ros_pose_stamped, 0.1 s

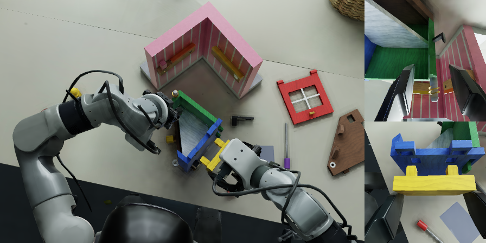R 220 -88 132, 31 64 -70, 89 -45 -1, 71. L 312 44 135, 45 -23 -86, 45 89 -1, 42. Camera 77 -32 936, 25 5 -97, 20 -98 0
right_pose: {position: {x: 0.2196, y: -0.0877, z: 0.1317}, orientation: {x: -0.786, y: -0.484, z: -0.326, w: 0.205}}
right_gripper: {position: 0.0715}
left_pose: {position: {x: 0.3124, y: 0.0444, z: 0.1355}, orientation: {x: 0.224, y: 0.939, z: -0.064, w: 0.253}}
left_gripper: {position: 0.0419}

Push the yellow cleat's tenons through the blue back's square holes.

right_pose: {position: {x: 0.2224, y: -0.0822, z: 0.1257}, orientation: {x: -0.789, y: -0.482, z: -0.320, w: 0.206}}
right_gripper: {position: 0.0310}
left_pose: {position: {x: 0.3122, y: 0.0444, z: 0.1354}, orientation: {x: 0.224, y: 0.939, z: -0.064, w: 0.252}}
left_gripper: {position: 0.0433}
